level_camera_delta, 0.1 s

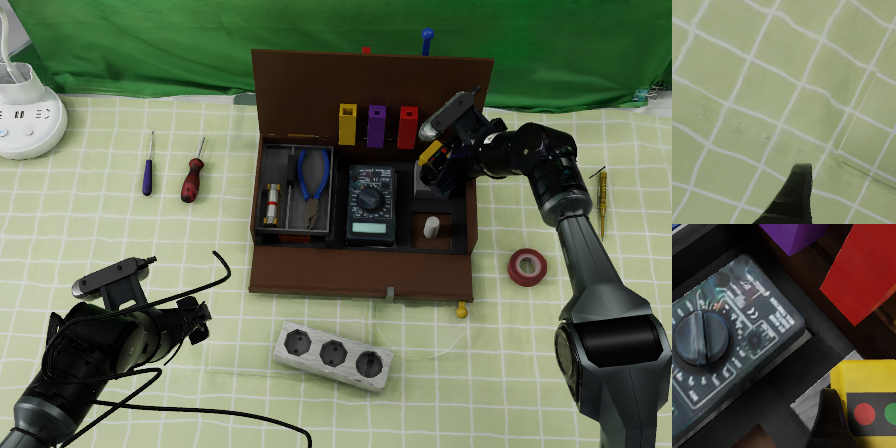R 153 931 535, -42 82 40, 68 -1 74, 40. L -210 886 256, 8 95 29, 92 -19 36, 72. Camera 1027, 0 91 42, 100 0 0

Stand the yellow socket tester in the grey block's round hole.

R499502500500500500489 L462487502516519513501
